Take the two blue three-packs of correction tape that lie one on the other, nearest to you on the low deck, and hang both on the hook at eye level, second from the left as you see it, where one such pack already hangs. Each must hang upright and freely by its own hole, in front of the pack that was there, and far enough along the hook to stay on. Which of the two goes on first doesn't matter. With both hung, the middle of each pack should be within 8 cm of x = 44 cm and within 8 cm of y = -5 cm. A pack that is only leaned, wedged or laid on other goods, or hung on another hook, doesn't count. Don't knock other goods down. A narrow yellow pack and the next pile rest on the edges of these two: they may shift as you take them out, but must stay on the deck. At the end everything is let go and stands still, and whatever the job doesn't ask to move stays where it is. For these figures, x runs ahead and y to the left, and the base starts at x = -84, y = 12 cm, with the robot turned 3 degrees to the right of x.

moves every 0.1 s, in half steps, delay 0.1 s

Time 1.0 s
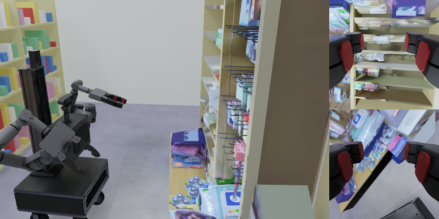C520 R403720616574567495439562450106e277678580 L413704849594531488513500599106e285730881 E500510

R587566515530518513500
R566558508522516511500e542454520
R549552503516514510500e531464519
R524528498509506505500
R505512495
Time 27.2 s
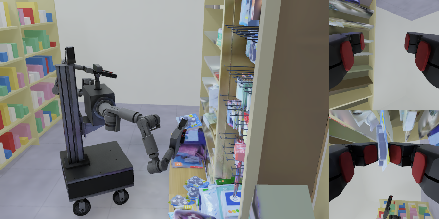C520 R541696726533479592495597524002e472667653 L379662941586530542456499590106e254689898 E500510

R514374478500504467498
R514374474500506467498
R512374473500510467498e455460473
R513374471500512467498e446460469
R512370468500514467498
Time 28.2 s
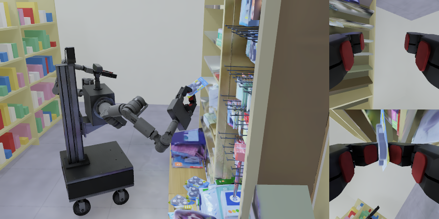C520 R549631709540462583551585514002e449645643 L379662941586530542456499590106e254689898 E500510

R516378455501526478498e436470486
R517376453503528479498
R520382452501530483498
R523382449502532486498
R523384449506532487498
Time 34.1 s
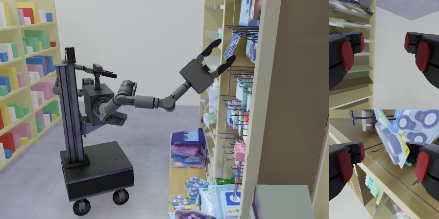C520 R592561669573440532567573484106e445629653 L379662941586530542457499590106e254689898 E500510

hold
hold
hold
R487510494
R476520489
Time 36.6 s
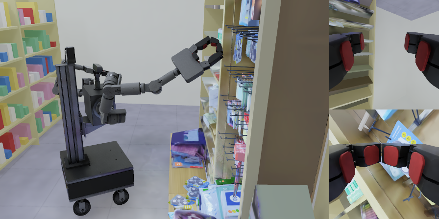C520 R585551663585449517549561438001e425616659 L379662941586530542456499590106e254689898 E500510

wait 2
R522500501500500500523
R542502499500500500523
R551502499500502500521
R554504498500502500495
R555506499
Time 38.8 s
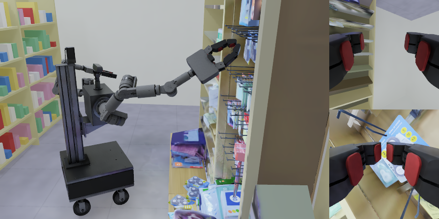C520 R603553663585449516549561437008e443621661 L379662941586530542456499590106e254689898 E500510

R431506501508494502538
R429506501517492501520
R438510500525486503540
R447512500529482504540e444522463
R461512500526486505532
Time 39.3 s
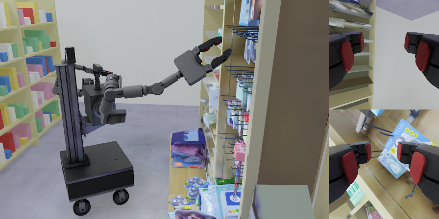C520 R586555664584449517553571453086e425620654 L379662941586530542456499590106e254689898 E500510

R465506499521488503522
R482506501511494501506
R496500500
hold
hold
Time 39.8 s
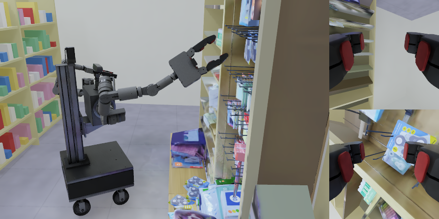C520 R581556662584448516554576463106e420623651 L379662941586530542457499590106e255689898 E500510

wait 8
R491498529500494496500
R483494558499488488500
R474496582501484483500
R472500597505480480500
R467510606509476480500e541540472
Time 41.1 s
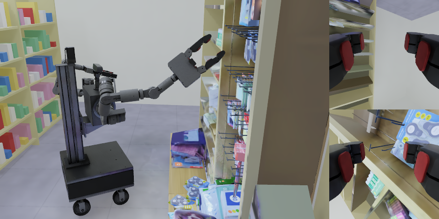C520 R576556679575439524566569470106e424626648 L379662941586530541457499590106e255689898 E500510

R466522614510472483500e551548470
R465540611513470486500
R467554606516470490500
R466566599519470493500
R472582591517470497500e566556490
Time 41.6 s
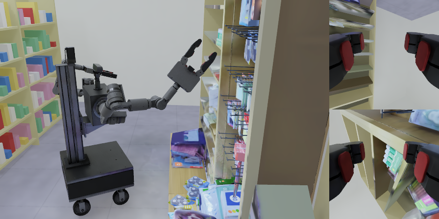C520 R567567708559427534578562499106e438637644 L379662941586530541457499590106e255689898 E500510

R475592579517470501500e559560491
R481608566516472507500
R482614560513472510500
R481618553513474510500
R482622545512476512500
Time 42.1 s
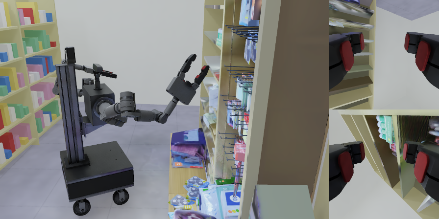C520 R561595726553425538572564527106e453649645 L379662941586530542457499590106e254689898 E500510

R486626535509478515500e537542506
R485624528508482517500e530542502
R487628525507484519500
R487630518505484518500
R485626513505486518500
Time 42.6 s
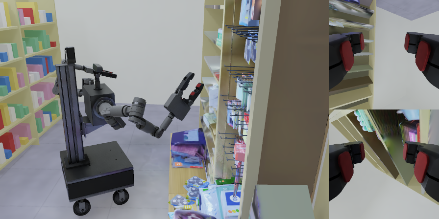C520 R557628733557430542555571543106e463659648 L379662941586530542456499590106e254689898 E500510

R487626509504490520500
R488628508503490521500
R488632503502492521500e525546512
R487630500502494521500e523550513
R488632497499496522500
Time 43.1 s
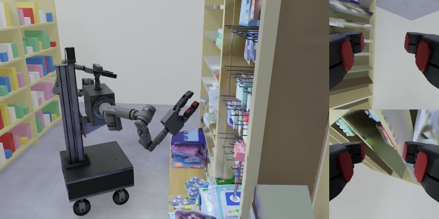C520 R553662735566440545538578550106e471670653 L379662941586530542456499590106e254689898 E500510

R487626494499498522500
R486628492498500523500
R486626492497502521500
R488626488497502521500
R487630485496504523500
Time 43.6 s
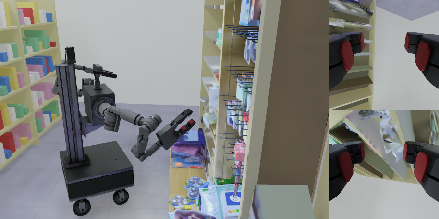C520 R551695733576455546522585548106e476683658 L379662941586530542456499590106e254689898 E500510

R486630483494506523500
R486630483492506523500e494554504
R485624480493508521500e491552505
R484624477490508522500
R485628475489508524500
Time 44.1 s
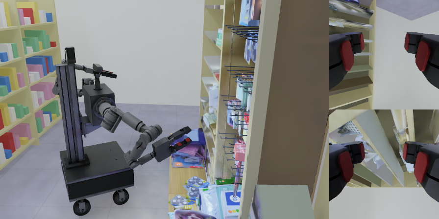C520 R547729728586474543507591541106e476698661 L379662941586530542456499590106e254689898 E500510

R486624474488510521500
R486622474486510520500
R484622473486510522500
R483622470485512524500
R483622470483512523500
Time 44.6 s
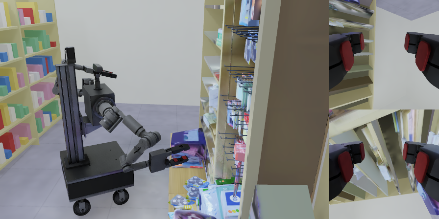C520 R544762720593497536491595529106e474708663 L379662941586530542456499590106e254689898 E500510

R482622468481510522500
R482622468478510523500e487520499
R481622465476508524500e490514498
R480620462476508524500
R481614465477508522500
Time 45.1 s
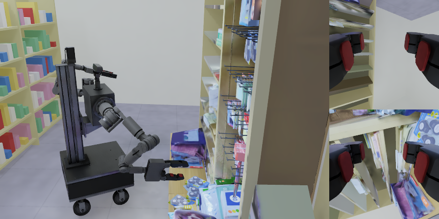C520 R539795711594524525472596511106e472714665 L379662941586530542456499590106e254689898 E500510

R483608466477506522500
R483590470480504520500
R485576475484502517500
R489558480487500514500
R492546483488500512500
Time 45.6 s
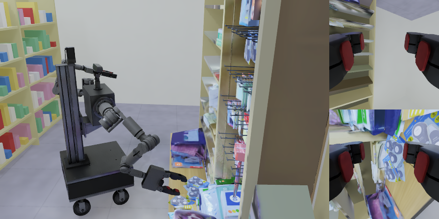C520 R535818704589544516456590496106e472715667 L379662941586530542456499590106e254689898 E500510

R495524491493500506500
R499504497
hold
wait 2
R511512501
R522526501502502501500
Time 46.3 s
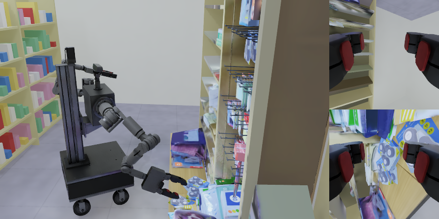C520 R536822702588546515455589493106e473715668 L379662941586530542456499590106e254689898 E500510

R517530501
R511530501
R504528500
R499526502
R495522502
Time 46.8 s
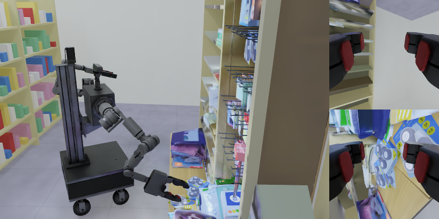C520 R539829702588546514455589494103e472719670 L379662941586530542456499590106e254689898 E500510

R494516504
R484508510
R475502517
R472502518
R470502517
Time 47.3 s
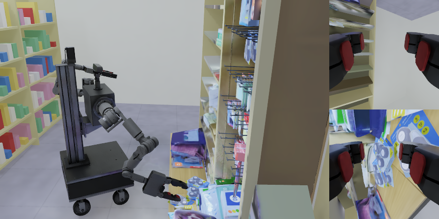C520 R535831705588545514455589494101e470723672 L379662941586530541457499590106e255689898 E500510

R470502517
R472502518
R472502518
R470502517
R470502517
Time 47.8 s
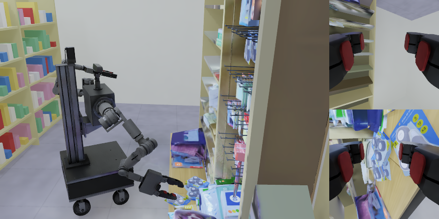C520 R528831709588545514455589494100e468727674 L379662941586530541457499590106e255689898 E500510

R470502517
R472502518
R471502520
R481494513
R491488505
